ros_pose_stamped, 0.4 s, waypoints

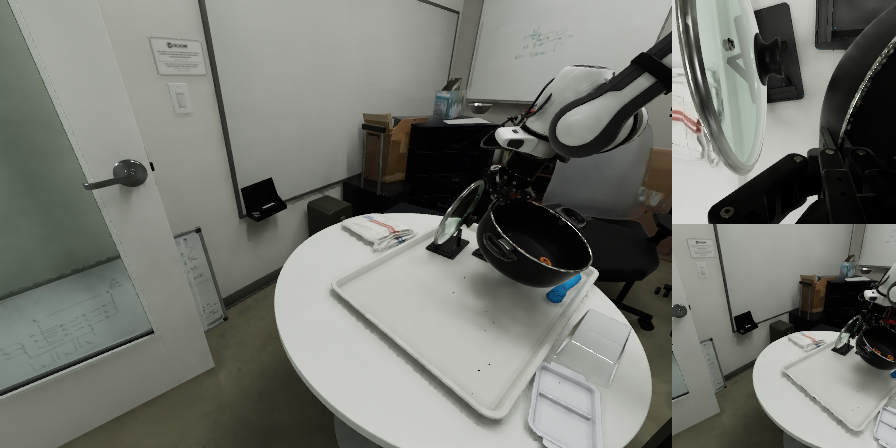R 661 -268 218, 30 -9 -95, -94 16 -31, 5. Camera 476 533 532, 62 -63 -47, -71 -70 -1
pose: {position: {x: 0.6613, y: -0.2683, z: 0.2181}, orientation: {x: -0.633, y: 0.757, z: -0.132, w: 0.090}}
gripper: {position: 0.0051}

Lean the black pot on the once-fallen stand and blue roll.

pose: {position: {x: 0.6484, y: -0.3462, z: 0.2275}, orientation: {x: -0.624, y: 0.750, z: -0.180, w: 0.126}}
gripper: {position: 0.0004}
